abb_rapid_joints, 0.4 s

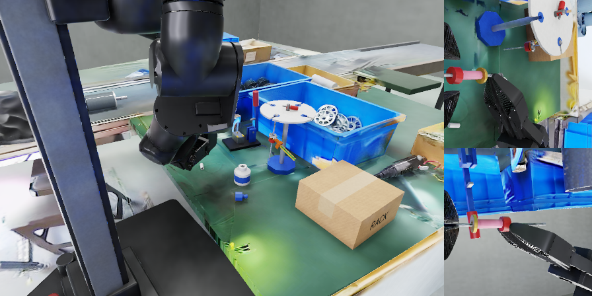R joints 5 -13 73 -67 53 34 -59, 263 35 158, 92 39 6, -2 -11 99, 3. L joints -6 42 -32 -85 4 -12 -69, 287 108 173, -17 -81 -57, -98 21 0, 33. Camera -246 -626 523, 51 70 -50, 81 -59 0
T_ROB_R: MoveAbsJ [5.0,-13.2,72.8,-66.5,53.5,34.3,-58.7], vmax, fine, tool0;
T_ROB_R: g_MoveTo 2.8;
T_ROB_L: MoveAbsJ [-5.5,42.0,-31.6,-85.3,3.5,-12.4,-68.5], vmax, fine, tool0;
T_ROB_L: g_MoveTo 33.4;

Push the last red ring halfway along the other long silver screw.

T_ROB_R: MoveAbsJ [2.1,-25.0,79.1,-75.8,67.4,42.3,-49.3], vmax, fine, tool0;
T_ROB_R: g_MoveTo 0.0;
T_ROB_L: MoveAbsJ [-6.9,45.0,-28.7,-77.7,7.5,-20.2,-73.8], vmax, fine, tool0;
T_ROB_L: g_MoveTo 34.1;
